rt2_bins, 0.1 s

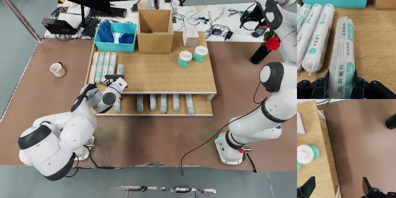R 601 -570 495, 6 4 -100, -19 -98 -5, 88. L 361 260 212, 72 3 -69, 3 -100 -2, 41. Camera -279 26 1223, 45 2 -89, 2 -100 -1

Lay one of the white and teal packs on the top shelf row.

0 128 128 128 128 128 128 1 132 129 126 128 128 128 253
